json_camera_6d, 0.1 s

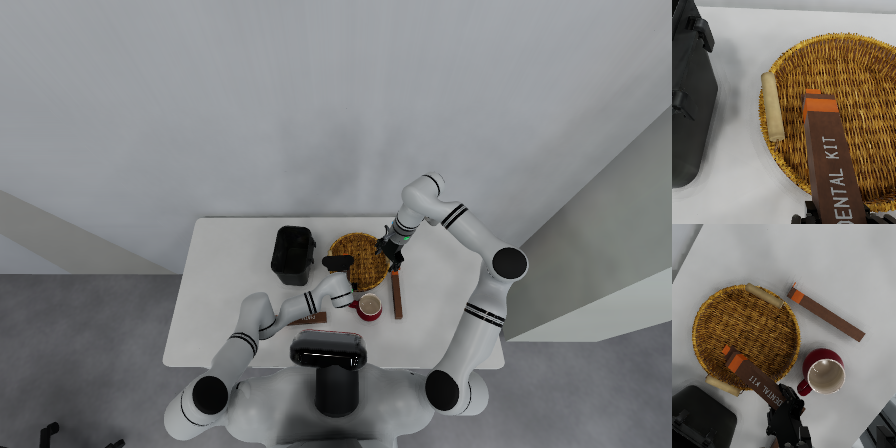R 142 102 979, -13 54 83, 55 74 -39, 57. L 32 221 1214, 6 16 99, 100 -1 -6, 35. Camera 1269, -2 -49 -87
{"right": {"position": [0.142, 0.102, 0.979], "rotation": [0.824, -0.404, 0.398, 0.551, 0.736, -0.395], "gripper": 0.057}, "left": {"position": [0.032, 0.221, 1.214], "rotation": [-0.002, -0.988, 0.156, 0.998, -0.011, -0.056], "gripper": 0.035}}

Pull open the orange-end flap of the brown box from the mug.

{"right": {"position": [0.142, 0.103, 0.979], "rotation": [0.824, -0.404, 0.398, 0.551, 0.736, -0.394], "gripper": 0.057}, "left": {"position": [0.032, 0.212, 1.212], "rotation": [0.001, -0.977, 0.215, 0.999, -0.010, -0.052], "gripper": 0.024}}
